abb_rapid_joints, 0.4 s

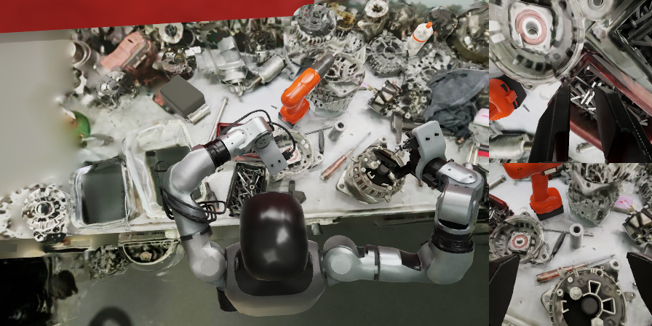R joints -131 -119 67 -4 65 81 59, 246 -274 285, 72 33 -61, 40 -92 -3, 82. L joints -123 39 -97 11 -22 -3 -73, 303 -2 115, 9 -15 -99, -46 87 -17, 18. Camera 1 59 958, 30 -1 -95, -3 -100 0
T_ROB_R: MoveAbsJ [-131.0,-118.9,66.7,-4.2,65.4,80.5,59.3], vmax, fine, tool0;
T_ROB_R: g_MoveTo 81.8;
T_ROB_L: MoveAbsJ [-123.1,39.3,-97.0,11.4,-22.3,-2.6,-72.7], vmax, fine, tool0;
T_ROB_L: g_MoveTo 18.2;

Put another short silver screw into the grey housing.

T_ROB_L: MoveAbsJ [-123.5,60.5,-94.5,-23.8,-24.2,0.8,-75.6], vmax, fine, tool0;
T_ROB_L: g_MoveTo 19.4;
